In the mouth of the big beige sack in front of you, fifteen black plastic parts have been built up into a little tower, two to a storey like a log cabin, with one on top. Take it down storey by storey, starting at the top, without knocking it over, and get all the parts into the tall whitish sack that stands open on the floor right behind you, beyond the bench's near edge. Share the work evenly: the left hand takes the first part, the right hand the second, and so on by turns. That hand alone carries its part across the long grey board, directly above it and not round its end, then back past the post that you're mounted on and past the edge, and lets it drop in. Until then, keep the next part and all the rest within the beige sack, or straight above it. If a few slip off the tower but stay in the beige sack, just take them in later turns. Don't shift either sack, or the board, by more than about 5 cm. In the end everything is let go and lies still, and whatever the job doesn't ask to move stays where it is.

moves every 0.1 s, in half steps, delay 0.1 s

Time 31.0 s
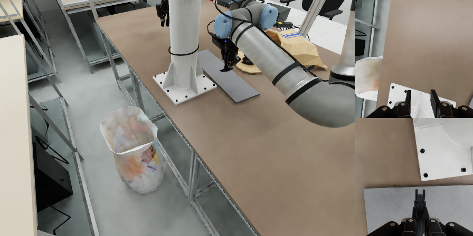C549 R558634442499600497459502591012 L480605508478597486573526563033

R415406322507410509490
R434392339509410509490
R446382350509412511490
R461386374509420509490
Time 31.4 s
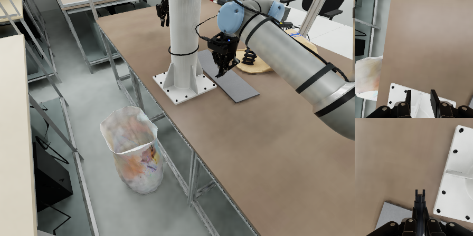C549 R547623420496600499428498569012 L480605508478597486573526563033

R475408408507438509490
R487438442505458505490
R494464467504474502490
R498482482502486502490
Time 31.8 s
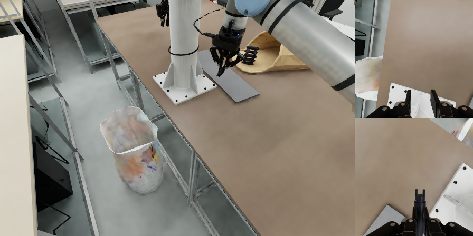C549 R543612407492600501412493546012 L480605508478597486573526563033

R499492490500494500490
R501496494
hold
hold
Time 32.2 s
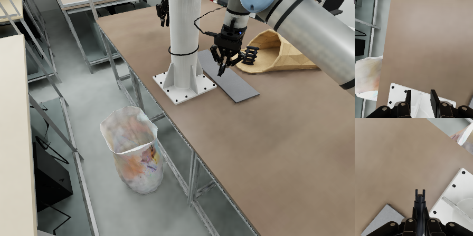C549 R543610406492600501410492543012 L480605508478597486573526563033

hold
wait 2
R492506503
R471522506502498502490
R438548512
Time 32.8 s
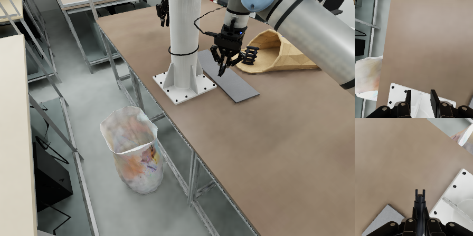C549 R543610406492600501410493543012 L480605508478597486573526563033

R395576519501496506490
R352602526503496508490
R307624528503494510490
R267636529503494510490
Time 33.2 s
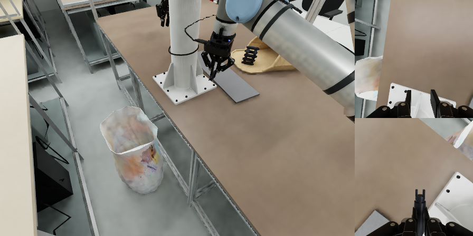C549 R532618407490600501409491541012 L480605508478597486573526563033

R310608523503496508490
R286608522503494508490
R262606519503494510490
R305582514503496508490
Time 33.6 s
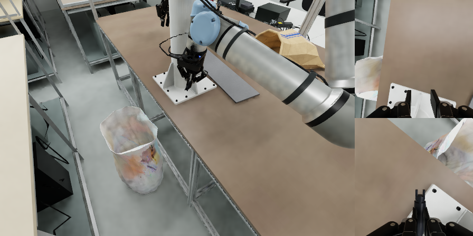C549 R507633410487599502409487539012 L480605508478597486573526563033

R275584512503496510490
R251578507503496510490
R298560505501496508490
R276556500501496510490
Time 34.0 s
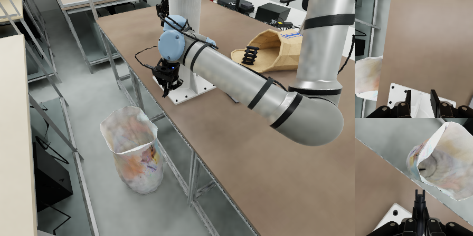C549 R481644412483598503409483537012 L480605508478597486573526563033

R267548497501496510490
R251540493502494512490
R251530489502496512490
R272520488503496510490
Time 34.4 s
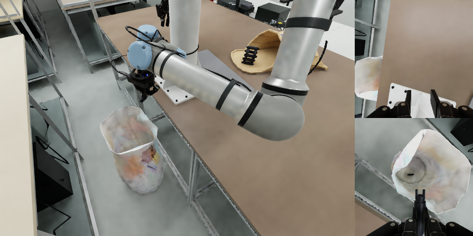C549 R453650411479598503409479535012 L480605508478597486573526563033

R308510488501496508490
R358504490501498506490
R408500495
R446498497
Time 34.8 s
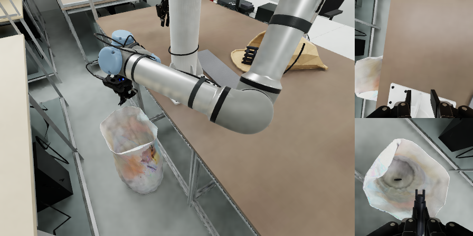C549 R430652409475597503409476534012 L480605508478597486573526563033

R470498500
R484498502
R492498503
hold
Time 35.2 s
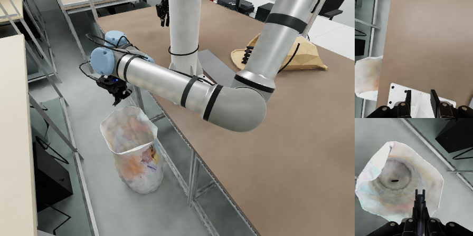C549 R425652409474597503409475533012 L480605508478597486573526563033

hold
R504500500
R506500501
R506500501
R506500501
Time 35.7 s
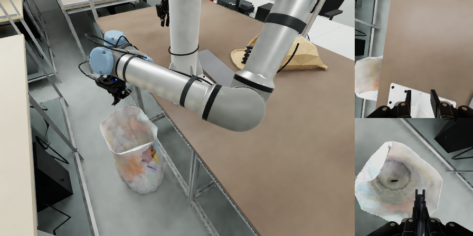C549 R424652409474597503409474534012 L480605508478597486573526563033

R504502499
R504504499
R502504498
hold
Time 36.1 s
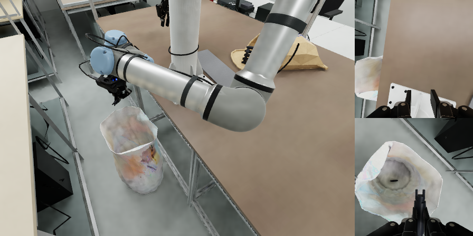C549 R425652409474597503409475534012 L480605508478597486573526563033

hold
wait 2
R498500500500500500521
R498498500500500500521
R498498500500500500521
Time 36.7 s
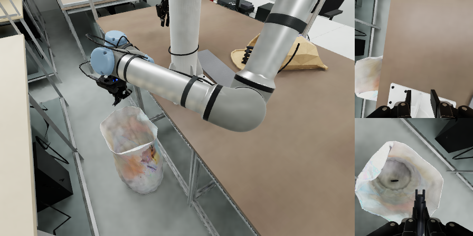C549 R425652409474597503409475533012 L480605508478597486573526563033

R498498502500500500521
R498498502500500500519
R498498502
R500498500
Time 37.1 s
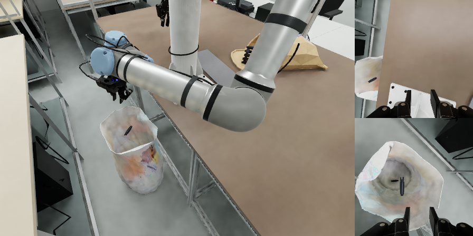C549 R425652409474597503409475533033 L480605508478597486573526563033

R500498500
hold
hold
R510498501
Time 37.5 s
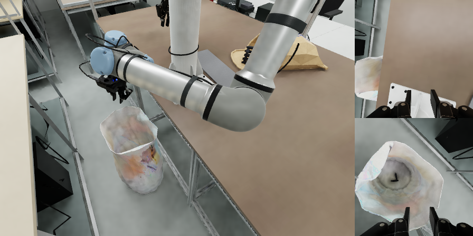C549 R425652409474597503409475533033 L480605508478597486573526563033

R540498505500494498500
R583498510500488496500
R639496513501480492500
R695488518501474490500
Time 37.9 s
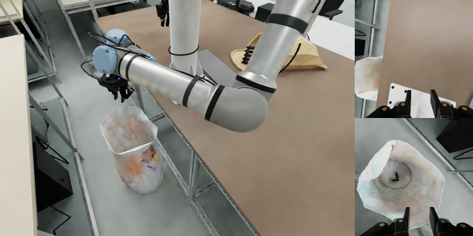C549 R428651410475597503408475532033 L480605508478597486573526563033

R746474517501468488500
R704476513501474490500
R735462509501470490500
R760444502500466488500
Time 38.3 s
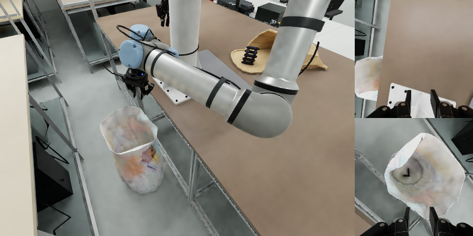C549 R453649412479598501404479521033 L480605508478597486573526563033

R712452500499472490500
R741432494499468490500
R760414484497466490500
R709428486499472492500
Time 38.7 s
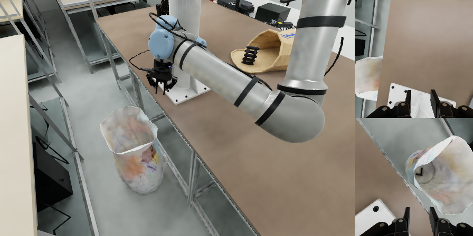C549 R480643412483598498402483508033 L480605508478597486573526563033

R726408478497470492500
R729396470497470492500
R681414474497476492500
R683406470497476492500
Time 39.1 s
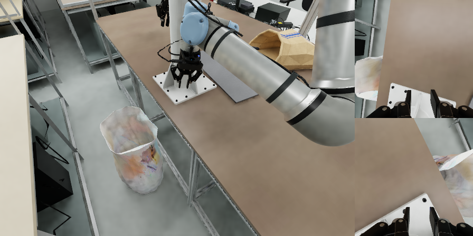C549 R507632410487599495401486496033 L480605508478597486573526563033

R669406469497478494500
R655408469497480494500
R624424473497484496500
R585448480498488498500
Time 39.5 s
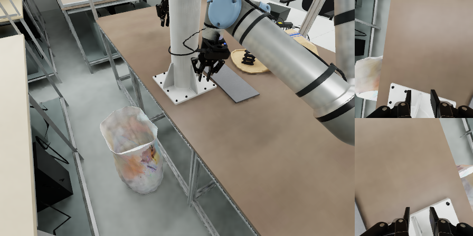C549 R528621407490599493401489487033 L480605508478597486573526563033

R552468486498494498500
R527484491
R515494496
R508498497
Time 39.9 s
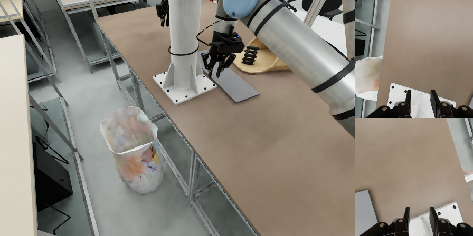C549 R535616405491599492402490484033 L480605508478597486573526563033

R506500499
R504500499
hold
hold
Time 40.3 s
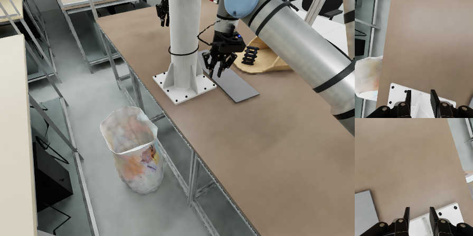C549 R536615405491599492402490484033 L480605508478597486573526563033

hold
L506506499
L519520490500498498500
L543544479502494496500
L575570465505490495500
L613594452509484493500
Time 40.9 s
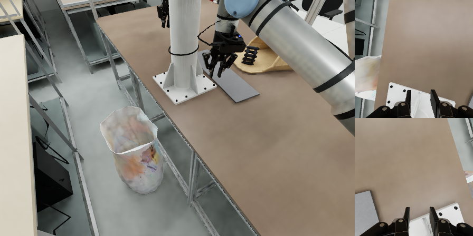C549 R536615405492599492402490484033 L482607507479597486573525564033

L654614445511480491500
L697626440511476491500
L739628441513474490500
L697598458509480491500
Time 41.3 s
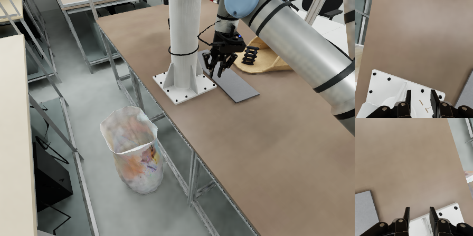C549 R536615405492599492402490484033 L499620501483598489568520571033

L728588466511478491500
L759576476511476489500
L714556484509480491500
L751546493509476489500
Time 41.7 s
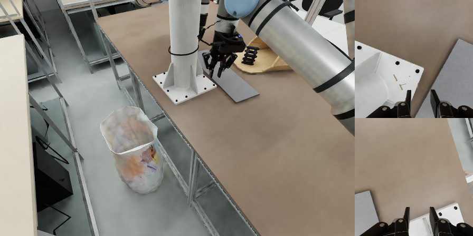C549 R536615405492599492402490484033 L526632496487599492562514578033

L777528506509474489500
L725518508507480491500
L754502520507478491500
L764484531507478491500
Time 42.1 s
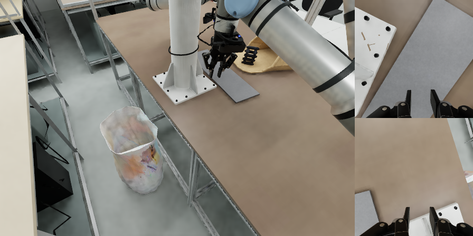C549 R536615405491599492402490484033 L555637496492600495554508584033

L712482529505482493500
L723468538505482491500
L718456543505482491500
L712448549505482491500
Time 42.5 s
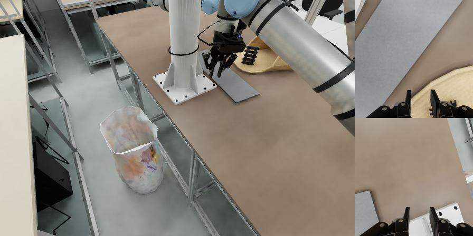C549 R536615405491599492402490484033 L583635499496600497547504588033

L690446546505484493500
L646454538505486495500
L597466526502492496500
L559478515502494498500
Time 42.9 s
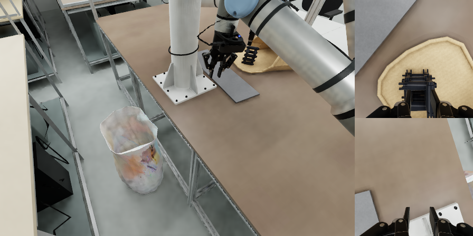C549 R536615405491599492402490484033 L605630504499600500541501591033

L531486508
L518492504
L510494501
L506496501
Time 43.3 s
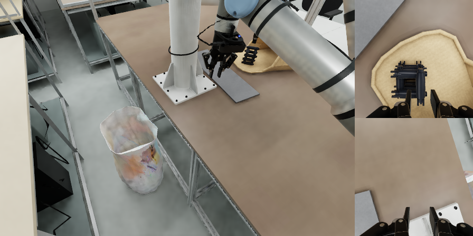C549 R536615405491599492402490484033 L610628506499600500540500592033

L504498500
hold
hold
hold
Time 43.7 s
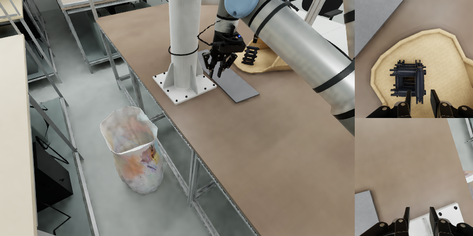C549 R536615405491599492402490484033 L611628506499600500539500592033

hold
L498512500
L500524500
L500536502
L498546502
L496540501
L496542500
